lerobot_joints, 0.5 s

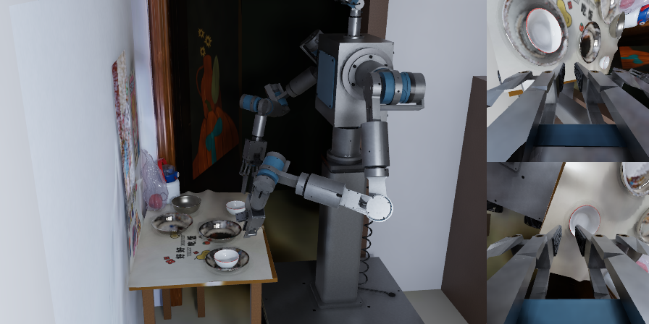R joints 135 -60 -142 -106 48 98 -59, 339 -214 87, 19 9 -98, 89 41 21, 25. L joints -91 -64 110 -110 -60 78 -32, 391 224 124, 6 -66 -75, 8 -75 66, 18. Camera 569 1776 941, -10 -93 -34, -99 11 0
{"right_j1.pos": 134.7, "right_j2.pos": -60.3, "right_j3.pos": -142.1, "right_j4.pos": -105.8, "right_j5.pos": 48.1, "right_j6.pos": 98.2, "right_j7.pos": -59.3, "right_grip.pos": 27, "left_j1.pos": -91.2, "left_j2.pos": -64.2, "left_j3.pos": 110.4, "left_j4.pos": -109.6, "left_j5.pos": -60.1, "left_j6.pos": 77.7, "left_j7.pos": -31.7, "left_grip.pos": 19}

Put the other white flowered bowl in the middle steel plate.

{"right_j1.pos": 133.8, "right_j2.pos": -61.3, "right_j3.pos": -144.0, "right_j4.pos": -102.5, "right_j5.pos": 46.3, "right_j6.pos": 94.4, "right_j7.pos": -60.4, "right_grip.pos": 26, "left_j1.pos": -91.2, "left_j2.pos": -64.2, "left_j3.pos": 110.4, "left_j4.pos": -109.6, "left_j5.pos": -60.3, "left_j6.pos": 77.7, "left_j7.pos": -31.6, "left_grip.pos": 20}
